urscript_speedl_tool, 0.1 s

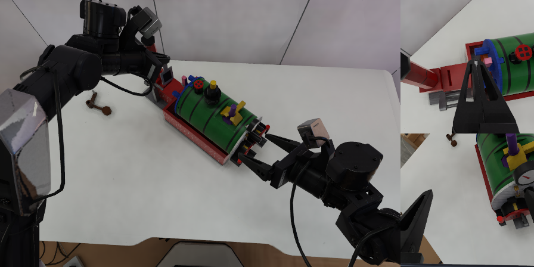R 121 502 182, -71 35 61, 70 43 57, 97. L -83 491 398, 61 61 51, 65 -1 -76, 3. Camera 729, 0 92 39, 100 0 0

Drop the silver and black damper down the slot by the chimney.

speedl(in_tool([0.034, 0.045, -0.060, 0.00, 0.11, 0.02]), a=5) # right
rq_move(1) # right
speedl(in_tool([-0.035, -0.026, 0.044, 0.07, 0.02, -0.09]), a=5) # left
rq_move(255) # left
